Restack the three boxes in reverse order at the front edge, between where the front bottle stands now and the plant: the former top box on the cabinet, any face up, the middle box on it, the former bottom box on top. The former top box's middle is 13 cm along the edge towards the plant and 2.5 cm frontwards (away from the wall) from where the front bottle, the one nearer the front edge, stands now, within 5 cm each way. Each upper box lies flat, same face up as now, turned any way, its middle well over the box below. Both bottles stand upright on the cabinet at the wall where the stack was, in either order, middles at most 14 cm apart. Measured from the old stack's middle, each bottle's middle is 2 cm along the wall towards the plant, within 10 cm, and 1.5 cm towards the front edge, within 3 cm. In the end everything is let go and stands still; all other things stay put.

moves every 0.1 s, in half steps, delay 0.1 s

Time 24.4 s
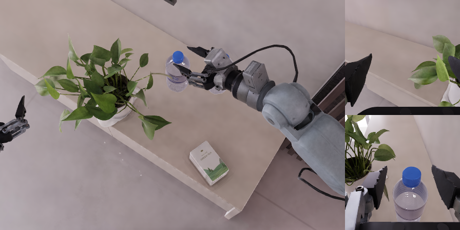C572 R505748375427537557561499579055e623737268 L404733344506528596600500494093e404740185

R500506498
R498504498
hold
hold
R500502498
R500502498
R500502498
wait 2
R494510502
R490518505
R487526509498498500493
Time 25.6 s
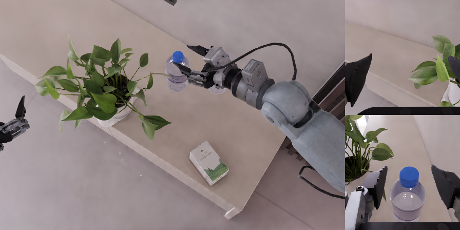C572 R504750376427537557561499579055e623735269 L404733344506528596600500494093e404740185

R485528511498498500493e497494516
R487526511500500500493e499490516
R491524507
R496514504500500500467
R498502502500500500468
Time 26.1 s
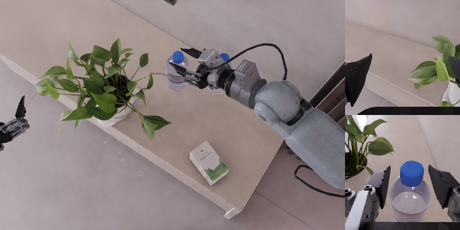C572 R502755378426538556561500579039e622735272 L404733344506528596600500494093e404740185

R498498500500500500477
R498498500500500500488e509484509
R504480502500500500488e515476511
R510462503500500500488
R531456488502508500490
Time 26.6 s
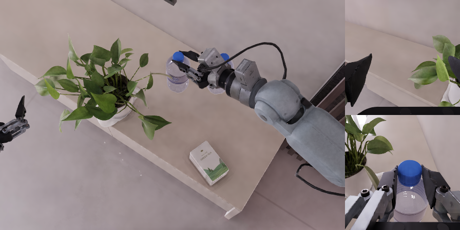C572 R503755377427540555561501579028e624732271 L404733344506528596600500494093e404740185

R550452474506514502490
R544466453504516502490
R529478440504518502490e540476451
R513478435504520502490e531482458
R505482434504520502490
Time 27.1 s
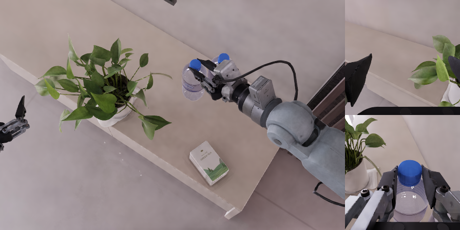C572 R514751368439539569574499567028e633728261 L404733344506528596600500494093e404740185

R513482435502522502490
R531480438502524504490
R556478446504528502490
R574482450504532502490
R584482473504534502490
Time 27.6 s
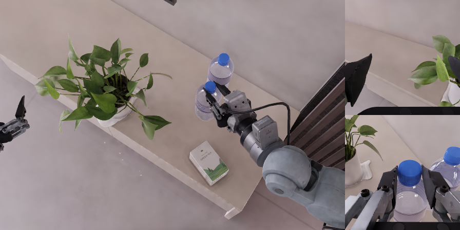C572 R527751353458539582589499546028e637726250 L404733344506528596600500494093e404740185

R589482495504534502490
R588482529504534502490
R582484553504532500490
R564498557504526500490
R548512550504520500490
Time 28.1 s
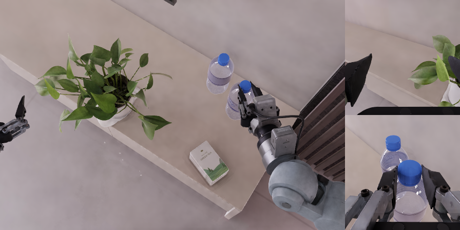C572 R548751359483539590598499519028e639726244 L404733344506528596600500494093e404740185

R524518528504510502490
R507518513
R498508504502500500527e493512491
R498498502502500500527e494510494
R500496502500500500521
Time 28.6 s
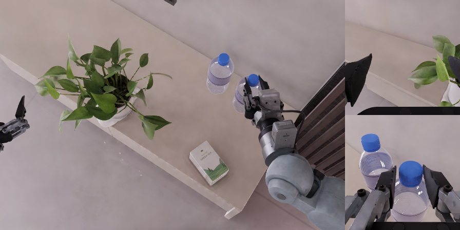C572 R551755363487537592599499515047e636729243 L404733344506528596600500494093e404740185

R500498500500500500507
R503486490
R504474480
R505454464
R506444452
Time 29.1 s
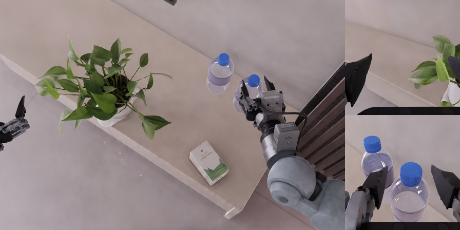C572 R552751359487538592599500514054e638727242 L404733344506528596600500494093e404740185

R503450458
R500464470
R501480484e503496488
R500490494e499504490
hold
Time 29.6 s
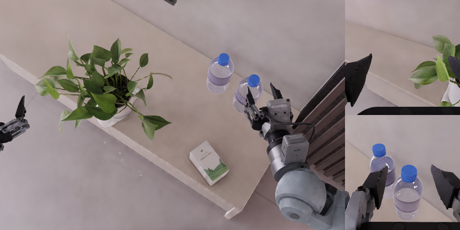C572 R552744352487538592599499515054e641722240 L404733344506528596600500494093e404740185

hold
hold
hold
hold
hold
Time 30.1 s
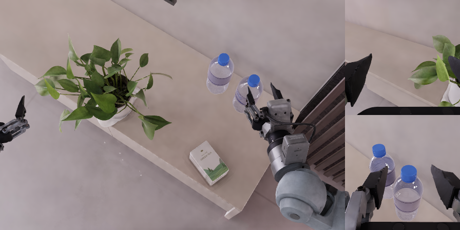C572 R552744352487537592599499515054e641722239 L404733344506528596600500494093e404740185

hold
hold
hold
hold
hold
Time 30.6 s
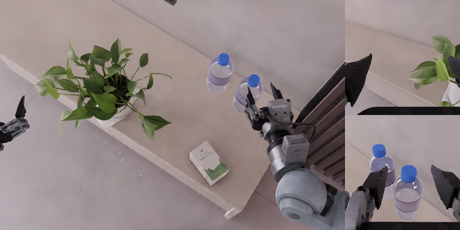C572 R552744352487537592599499515054e641722239 L404733344506528596600500494093e404740185

hold
hold
hold
hold
hold
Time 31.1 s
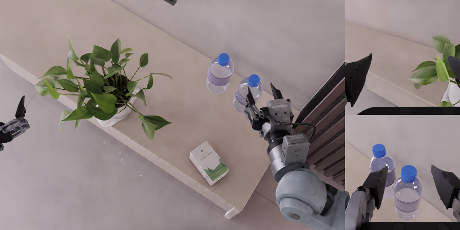C572 R552744352487537592599499515054e641722239 L404733344506528596600500494093e404740185

done
